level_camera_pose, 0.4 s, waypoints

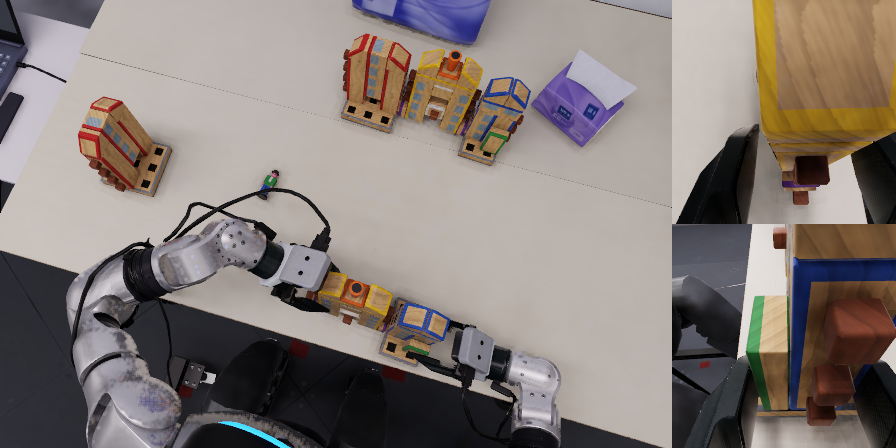R 130 811 59, -88 35 32, 35 2 94, 47. L -10 738 121, 73 63 -28, -35 -2 -94, 49. Camera 857, 0 96 29, 100 0 0
R532703265412535532535502594047 L498684280573563472465498406049

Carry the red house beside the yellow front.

R532703265412535532535502594004 L494681281573562471465498407049
